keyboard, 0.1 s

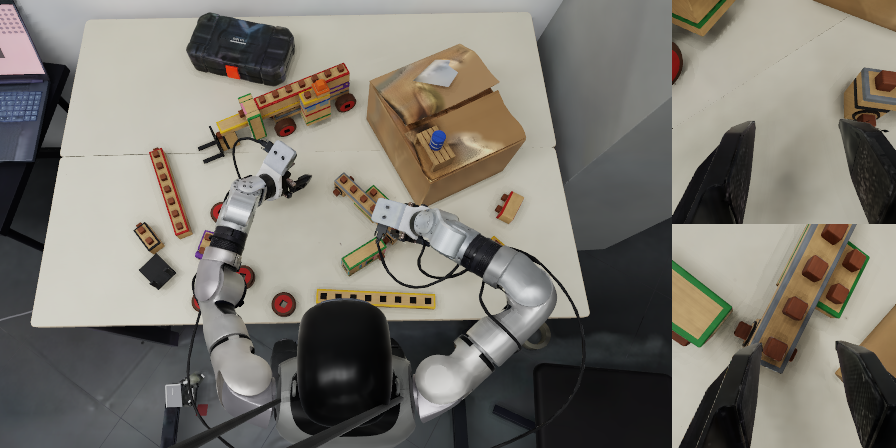R 117 943 325, -32 88 36, 30 -26 92, 42. L -91 950 443, 57 59 57, 76 -10 -65, 47. Camera 1034, -1 95 32, 100 1 0

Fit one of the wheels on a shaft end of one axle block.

R> f2 k2 e4 j1
